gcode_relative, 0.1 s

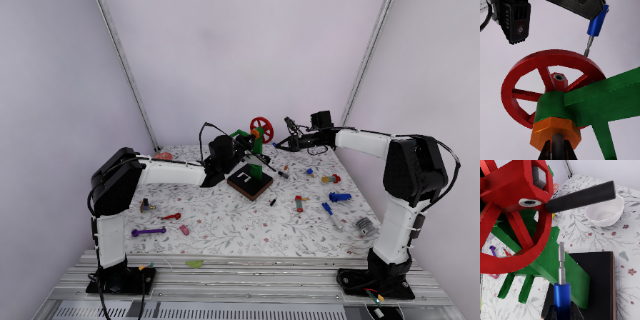R 439 -145 237, 26 89 -38, 79 -41 -45, 11. L 410 -29 297, 84 -54 6, 24 27 -93, 9. Camera -176 4 666, 77 2 -64, 1 -100 -2

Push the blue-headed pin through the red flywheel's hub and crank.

T1 G91 G1 X0.1 Y0.4 Z0.2 A0.1 B0.0 C0.2 S0.0
T2 G91 G1 X0.0 Y0.0 Z0.0 A0.0 B0.0 C0.0 S0.0
